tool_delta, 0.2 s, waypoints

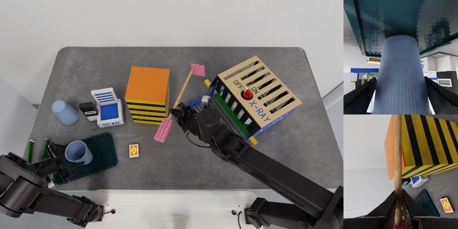R 0 633 313, -69 36 63, 31 93 -19, 9. L -377 811 208, 65 56 51, -62 1 78, 74. Camera 893, 0 90 43, 100 0 0

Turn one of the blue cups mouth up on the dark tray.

R500500500500500500491 L506501503500500500494
